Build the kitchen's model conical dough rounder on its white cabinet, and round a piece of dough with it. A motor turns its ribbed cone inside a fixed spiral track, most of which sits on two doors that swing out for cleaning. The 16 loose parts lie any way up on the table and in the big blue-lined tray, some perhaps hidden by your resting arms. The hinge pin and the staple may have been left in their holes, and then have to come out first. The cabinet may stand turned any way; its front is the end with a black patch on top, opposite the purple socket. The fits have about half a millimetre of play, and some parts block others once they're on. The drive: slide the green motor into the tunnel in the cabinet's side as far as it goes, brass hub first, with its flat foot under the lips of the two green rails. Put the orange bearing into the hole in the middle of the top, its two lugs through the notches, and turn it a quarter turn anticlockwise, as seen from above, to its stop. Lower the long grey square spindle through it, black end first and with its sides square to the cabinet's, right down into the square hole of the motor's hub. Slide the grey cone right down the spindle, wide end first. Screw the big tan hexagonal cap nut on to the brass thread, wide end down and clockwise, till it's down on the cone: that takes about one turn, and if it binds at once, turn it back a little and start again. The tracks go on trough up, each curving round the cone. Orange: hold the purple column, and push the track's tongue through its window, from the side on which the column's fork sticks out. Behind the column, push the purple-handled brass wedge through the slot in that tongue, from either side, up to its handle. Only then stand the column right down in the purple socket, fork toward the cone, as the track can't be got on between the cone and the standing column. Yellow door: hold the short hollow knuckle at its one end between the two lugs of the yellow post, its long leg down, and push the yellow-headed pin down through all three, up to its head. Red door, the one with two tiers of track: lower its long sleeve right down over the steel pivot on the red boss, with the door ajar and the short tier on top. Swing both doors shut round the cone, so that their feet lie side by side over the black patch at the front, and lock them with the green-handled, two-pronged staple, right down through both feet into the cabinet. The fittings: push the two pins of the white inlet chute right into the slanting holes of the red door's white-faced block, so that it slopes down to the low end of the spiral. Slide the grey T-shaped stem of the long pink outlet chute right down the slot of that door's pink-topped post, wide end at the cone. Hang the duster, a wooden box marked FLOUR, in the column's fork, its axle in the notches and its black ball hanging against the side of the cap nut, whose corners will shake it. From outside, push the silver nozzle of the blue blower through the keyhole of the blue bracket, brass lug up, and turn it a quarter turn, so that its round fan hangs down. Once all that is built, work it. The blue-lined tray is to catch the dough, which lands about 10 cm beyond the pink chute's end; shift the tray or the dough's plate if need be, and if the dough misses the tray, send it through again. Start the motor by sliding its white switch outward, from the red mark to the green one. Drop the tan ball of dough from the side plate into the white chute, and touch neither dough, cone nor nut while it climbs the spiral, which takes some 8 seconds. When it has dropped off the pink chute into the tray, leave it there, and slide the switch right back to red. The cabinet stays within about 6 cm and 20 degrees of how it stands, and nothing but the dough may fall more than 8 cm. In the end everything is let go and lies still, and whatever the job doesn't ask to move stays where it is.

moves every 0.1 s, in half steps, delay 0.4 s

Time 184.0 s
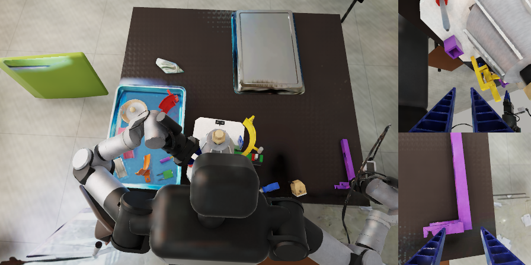C570 R674811305518589542598484492051e619737229 L498773315550586487557479579023e405736302

R500506504 L436518507511528511500
R501506506 L436518507511528511500
R500508504 L436518507509528509500e474466483
R500506504 L437518509509528509500e474462483
R500506504 L439520508507530509500
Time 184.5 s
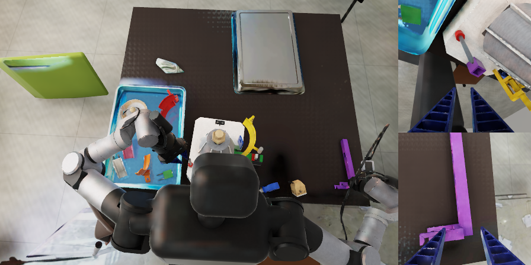C570 R675815306518589542598484491051e619739232 L480778316536592488580476555023e399730297

R501506506 L438520506507532509500
R501506506 L436522505505532510500
R501506506 L436522503505532508500e484472484
R500506504 L438524500503532508500e484470486
R500508504 L441522498501534506500
